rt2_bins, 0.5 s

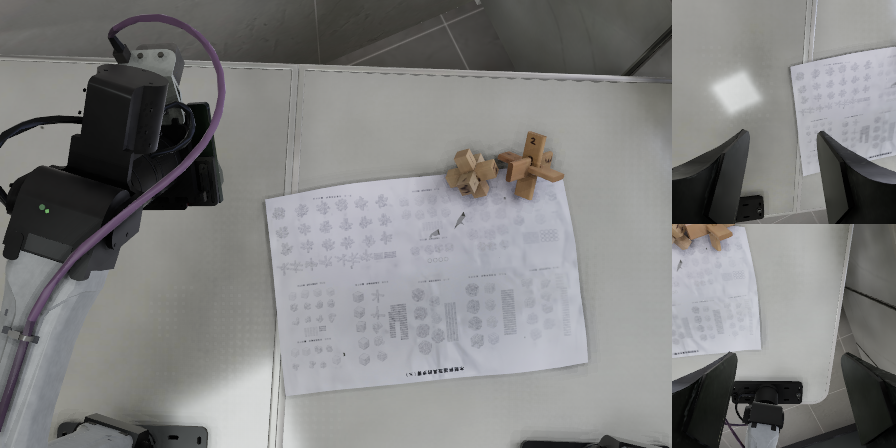R 274 -354 309, 47 0 -88, 2 -100 1, 87. L 328 208 250, 49 -15 -86, 1 -98 18, 55. Camera 146 42 1028, 17 1 -99, 4 -100 0

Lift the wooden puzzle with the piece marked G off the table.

0 128 128 128 128 128 128 0 136 87 110 114 127 130 97
